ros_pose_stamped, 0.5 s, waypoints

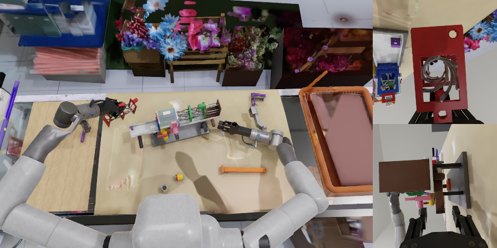R 492 -209 68, 33 95 -1, 0 -1 -100, 43. L 543 221 196, 49 -54 -69, 81 58 12, 14. Camera 41 -40 1125, 40 -1 -92, -3 -100 -1
right_pose: {position: {x: 0.4925, y: -0.2087, z: 0.0677}, orientation: {x: -0.702, y: 0.116, z: -0.118, w: 0.693}}
right_gripper: {position: 0.0432}
left_pose: {position: {x: 0.5427, y: 0.2207, z: 0.1963}, orientation: {x: 0.440, y: 0.806, z: -0.131, w: 0.373}}
left_gripper: {position: 0.0140}

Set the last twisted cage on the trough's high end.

right_pose: {position: {x: 0.4926, y: -0.2089, z: 0.0677}, orientation: {x: -0.704, y: 0.112, z: -0.121, w: 0.691}}
right_gripper: {position: 0.0437}
left_pose: {position: {x: 0.5202, y: 0.1841, z: 0.2023}, orientation: {x: 0.518, y: 0.786, z: -0.146, w: 0.305}}
left_gripper: {position: 0.0000}
